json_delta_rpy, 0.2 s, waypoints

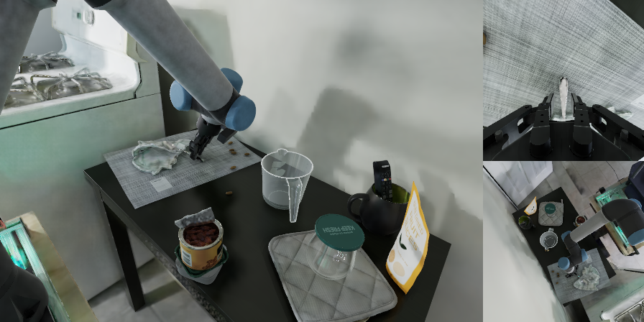R 568 226 30, -13 39 -91, -94 -33 -1, 28. Camera 100 -421 503, 61 58 -54, 71 -71 5

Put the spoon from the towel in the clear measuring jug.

{"arm": {"position": {"x": -1.4, "y": -1.6, "z": -1.8}, "rotation": {"roll": -0.1, "pitch": 0.3, "yaw": 0.0}}}
